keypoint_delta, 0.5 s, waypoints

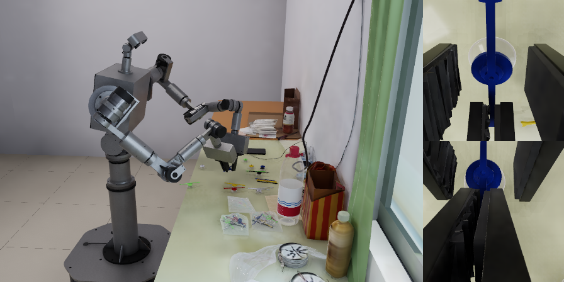R 69 783 1775, 26 87 43, 85 0 -52, 3. L 86 791 1801, -15 96 -22, 85 1 -53, 37. Camera 843, 0 34 94, 100 0 0

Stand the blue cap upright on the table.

R499495500505500497497500502 L501505503485501512519502491
